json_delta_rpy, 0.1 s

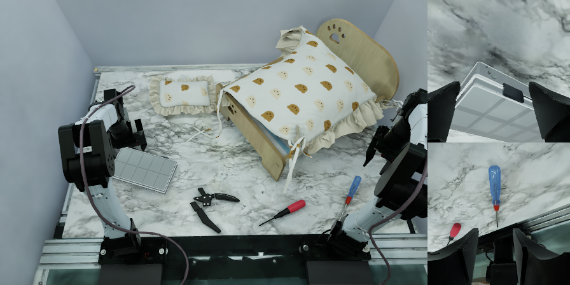R 218 -436 139, -2 1 -100, -57 -82 0, 47. L 343 360 24, 12 5 -99, 28 -96 -2, 92. Camera -164 46 957, 50 1 -87, -1 -100 -2

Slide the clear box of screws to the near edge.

{"right": {"grip": 0.52}, "left": {"position": {"x": -7.6, "y": -2.5, "z": 0.4}}}
